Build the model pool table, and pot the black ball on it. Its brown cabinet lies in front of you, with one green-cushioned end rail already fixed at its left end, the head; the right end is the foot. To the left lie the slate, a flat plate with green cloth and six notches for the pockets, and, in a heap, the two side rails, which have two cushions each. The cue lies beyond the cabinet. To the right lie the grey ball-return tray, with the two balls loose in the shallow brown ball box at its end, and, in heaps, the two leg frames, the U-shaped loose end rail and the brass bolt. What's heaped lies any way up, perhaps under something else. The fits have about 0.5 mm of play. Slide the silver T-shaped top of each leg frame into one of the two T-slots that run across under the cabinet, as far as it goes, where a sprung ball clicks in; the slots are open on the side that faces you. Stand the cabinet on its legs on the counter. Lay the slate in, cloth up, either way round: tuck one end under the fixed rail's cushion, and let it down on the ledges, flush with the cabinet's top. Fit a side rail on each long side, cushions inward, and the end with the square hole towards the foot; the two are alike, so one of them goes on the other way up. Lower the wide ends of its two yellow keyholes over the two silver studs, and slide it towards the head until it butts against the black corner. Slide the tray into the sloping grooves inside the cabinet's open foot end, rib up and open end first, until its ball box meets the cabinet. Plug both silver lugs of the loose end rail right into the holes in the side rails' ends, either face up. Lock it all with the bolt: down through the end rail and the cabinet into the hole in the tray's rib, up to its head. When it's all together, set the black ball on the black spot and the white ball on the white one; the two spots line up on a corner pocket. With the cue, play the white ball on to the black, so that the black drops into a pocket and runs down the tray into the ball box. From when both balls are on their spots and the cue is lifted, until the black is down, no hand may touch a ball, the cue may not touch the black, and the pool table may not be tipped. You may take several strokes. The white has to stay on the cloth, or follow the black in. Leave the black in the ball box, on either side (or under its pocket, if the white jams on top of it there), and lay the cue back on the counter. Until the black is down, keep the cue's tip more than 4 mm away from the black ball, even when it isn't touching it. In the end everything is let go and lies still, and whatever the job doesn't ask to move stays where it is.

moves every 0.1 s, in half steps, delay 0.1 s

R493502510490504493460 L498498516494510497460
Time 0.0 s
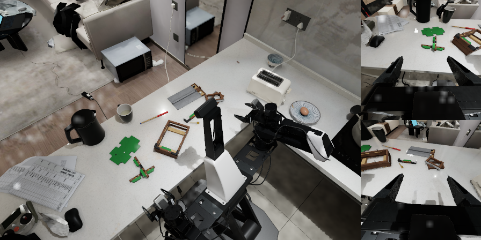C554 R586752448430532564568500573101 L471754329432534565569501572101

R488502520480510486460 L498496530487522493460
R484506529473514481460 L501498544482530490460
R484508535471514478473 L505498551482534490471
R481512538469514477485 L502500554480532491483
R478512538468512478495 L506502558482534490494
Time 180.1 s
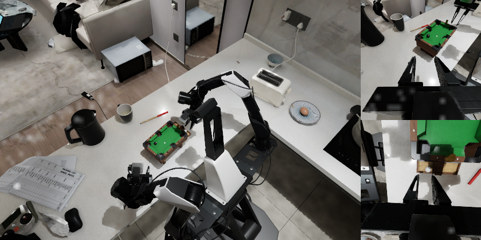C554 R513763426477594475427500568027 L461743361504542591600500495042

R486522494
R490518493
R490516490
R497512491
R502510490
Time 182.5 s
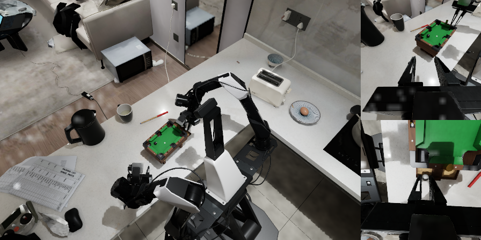C554 R512759424479595476427501568016 L461743361504542591600500495042

R471430481494506511490
R452462465490510515490
R443490455486512517490
R455504460487508513490
R455506460489508511490
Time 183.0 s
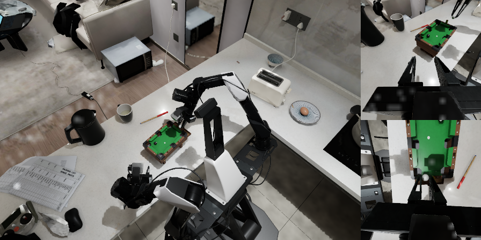C554 R502750417465589471434499575016 L461743361504542591600500495042

R447504457487512515490
R454502461488510514490
R457506461489510511490
R451504458487512515490
R454504461488508514490
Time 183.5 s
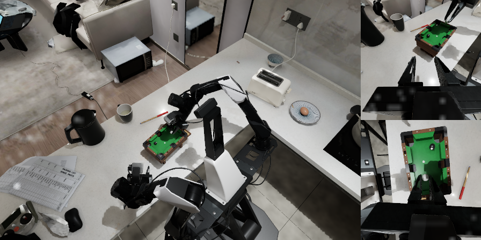C554 R489749408450580467443499582016 L461743361504542591600500495042

R469516468491506508490
R472522477493506507490
R478524480494504506490
R486518486
R494518494
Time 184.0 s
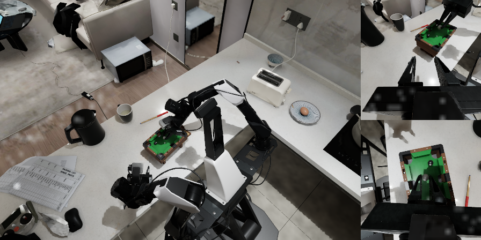C554 R483753402444575465447500585016 L461743361504542591600500495042

R500518500
R500520503
R500518503
R499516504
R500518506
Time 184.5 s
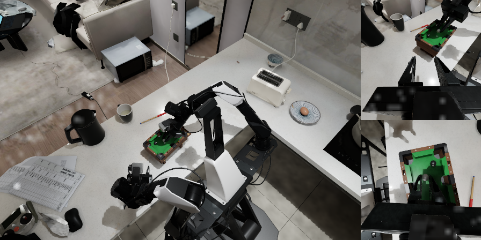C554 R483756401444574464446501584016 L461743361504542591600500495042

R500516506
R500512503
R500506503
hold
hold
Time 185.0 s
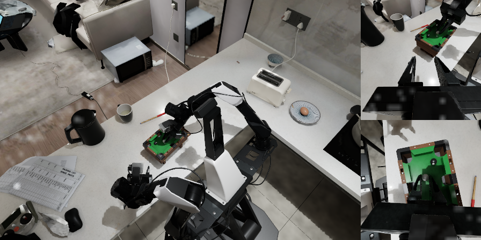C554 R483758402444575464446501584016 L461743361504542591600500495042

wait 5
R500506500
R501512499
R501512499
R501512499
R501510499
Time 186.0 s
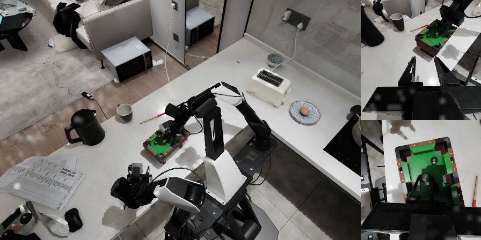C554 R483760402444575464446501584016 L461743361504542591600500495042

R501508499
R500504500
hold
hold
R499500501500500500514
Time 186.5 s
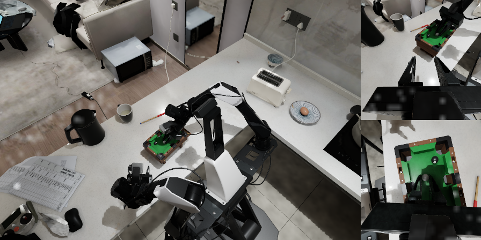C554 R483761402444574464446501584016 L461743361504542591600500495042

R499500501500500500513
R499500501500500500510
hold
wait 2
R508484506
R518472510
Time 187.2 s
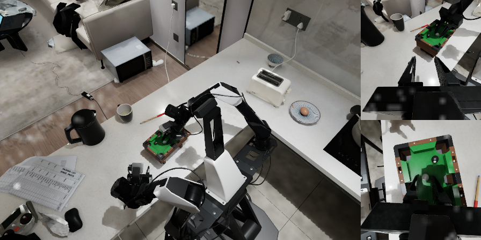C554 R483761402445575463446501584027 L461743361504542591600500495042

R518450510
R515436504
R502440525499502504500
R494448551497502508500
R485472568497504508510
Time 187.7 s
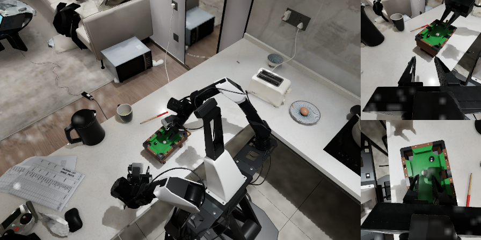C554 R486750406444573462445501584027 L461743361504542591600500495042

R482492582496506507510
R480502577496506507506
R482512579497506506500
R483514578497504506500
R483512578497506508500
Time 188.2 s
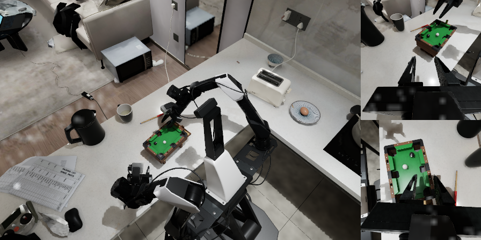C554 R482750424438568461447501585037 L461743361504542591600500495042

R485518576497506508500
R485526573496504507500
R486532572497504506500
R488540571499504504500
R492544566497504506500
